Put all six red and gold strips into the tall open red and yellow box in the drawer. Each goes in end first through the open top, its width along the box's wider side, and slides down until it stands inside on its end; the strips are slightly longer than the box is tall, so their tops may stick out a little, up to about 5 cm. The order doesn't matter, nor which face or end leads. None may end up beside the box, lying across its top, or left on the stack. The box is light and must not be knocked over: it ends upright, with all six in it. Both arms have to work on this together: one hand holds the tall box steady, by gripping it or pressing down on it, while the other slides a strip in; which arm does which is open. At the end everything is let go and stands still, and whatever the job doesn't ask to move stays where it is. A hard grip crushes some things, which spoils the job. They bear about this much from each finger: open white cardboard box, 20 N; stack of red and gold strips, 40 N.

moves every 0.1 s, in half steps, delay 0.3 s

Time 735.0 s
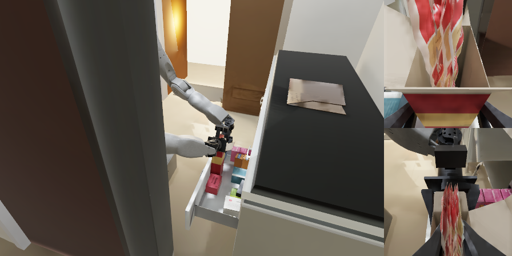C534 R541695513530547583594501466019e417654465 L542716517466526410406500535062e476666623 E500540

R506508494478502505500
R502512493477502508500 L500496500
R504510492477500508500
R504510494477500508500
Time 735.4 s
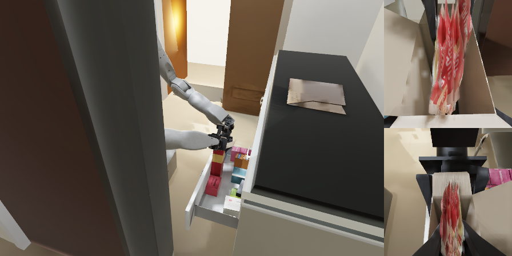C534 R541701515525565572594501466019e420652464 L542716517466526410407500535062e476666623 E500540

R502514493475500508500
R501512491479500507500
R500514494481500506500
R502514493481502506500
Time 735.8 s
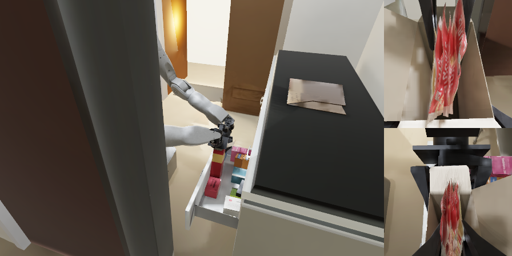C534 R541702515521576562594501466019e423650463 L543716517466527410406500535062e476666623 E500540

R499514492485502505500 L500496500
R501510491492502501500 L502496499
R499508492
R500508494 L500496500
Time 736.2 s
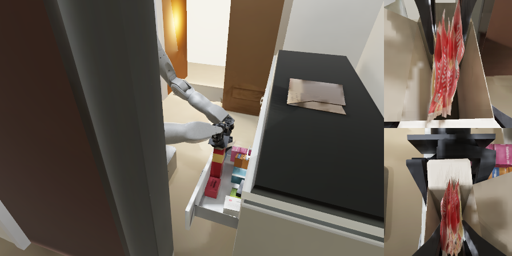C534 R542703514518583553594501466019e426648462 L543716517466527410406500535062e476666623 E500540

R500508494 L500496500
R501508496 L500494500
R500506494 L500494500
R500506494 L500496500
R500506494
R500506494 L500496500
R498506494 L500496500
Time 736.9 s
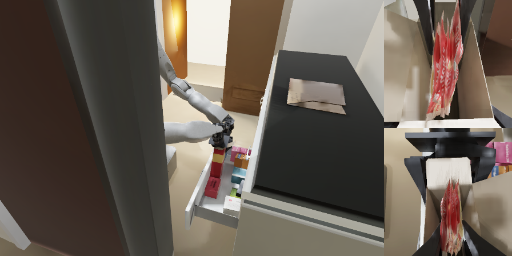C534 R542704514518583552594501466019e426648462 L543716517466527410406500535062e476666623 E500540

R498506494 L500496500
R498506494 L498496501
R499504496 L498496501
R499504496
R499504496
R499504496
R499504496 L500496500
R498502494500500500500 L500492500502500499500
R498498494504500499500 L500490500504500499500
R499496496511500496500 L501486502511500494500
R497492499518500496500 L501482504515500493500
R496492499522500495500 L503482508520500491500
R496492501525500492500 L503484509522500491500
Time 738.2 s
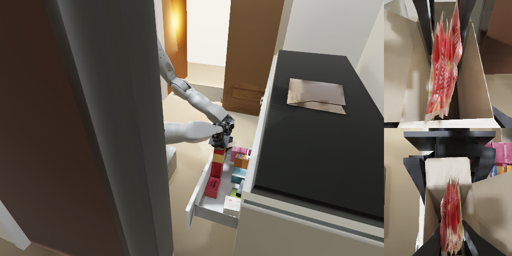C534 R542703513520582553594500466019e425648463 L543716517467530411406500535062e476666624 E500540

R496496501527500491500 L505486509522500491495
R497500503527500491500 L507490508522500491500
R499500503523500494500 L509494508520500491500
R499502503520500496500 L509494508516500492506
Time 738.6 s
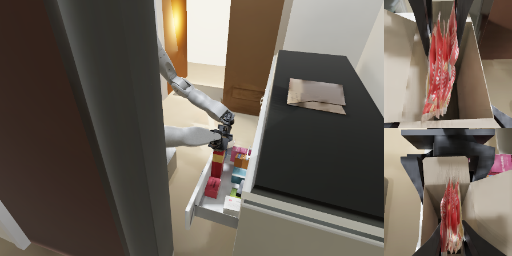C534 R542704513523573565594500466019e422650464 L543715519469545416406500535062e476666629 E500540

R499498504512500498500 L508496506509498497500
R499498504506500498500 L508496504
R501498504 L505498503
R501498502 L505500503
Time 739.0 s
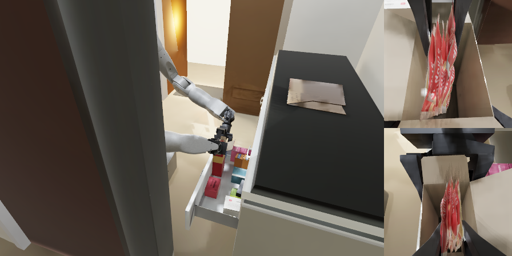C534 R542705513527562574594500465019e420653465 L543715520471557423406500535062e478665632 E500540

L505500503
L504498501
L504498501
L504498501
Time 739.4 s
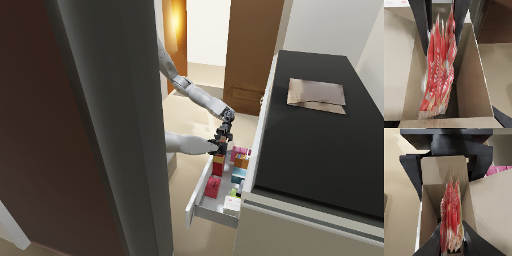C534 R542705513528561575594499465019e420653466 L543715520471558424406499535062e478665632 E500540

L504498501
L504496499
L502496499
L502496499
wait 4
L502496499
R498498501501500502514
R498498501501500502511
R496494499501498502507 L502496499502500499508
R493492498 L500498500
R489478487 L503496501500500500514
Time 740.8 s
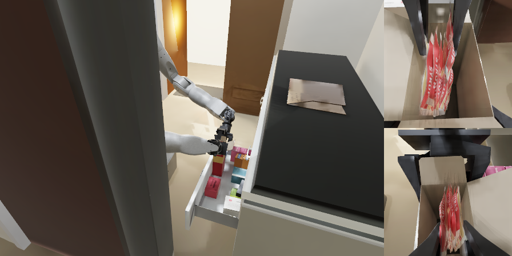C534 R543705513529560574593499464026e420653466 L543715520471558424407500536062e478665632 E500540

R486464477 L501498502500500500513
R486446456501500497509 L498496507500500500524
R484434446501502497509 L499492511500500500517
R492440456501502497506 L501492510501500502510
